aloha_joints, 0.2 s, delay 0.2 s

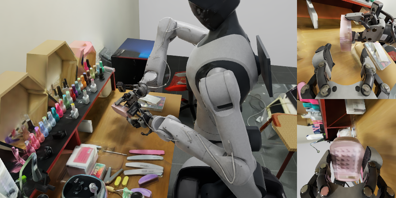R joints -160 74 123 -102 98 -31 -25, 476 45 131, 61 70 -36, -15 -34 -93, 76. L joints 108 -64 -73 -128 54 4 -16, 376 101 146, 83 -50 -25, -39 -84 37, 65. Camera 88 950 890, 19 -79 -58, -97 -23 0
[1.887, -1.115, -1.272, -2.231, 0.935, 0.065, -0.286, 0.54, -2.789, 1.292, 2.155, -1.778, 1.712, -0.547, -0.436, 0.63]

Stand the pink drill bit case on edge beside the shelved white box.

[1.733, -1.192, -1.202, -2.108, 0.961, 0.079, -0.317, 0.51, -2.766, 1.326, 2.120, -1.778, 1.748, -0.584, -0.428, 0.29]
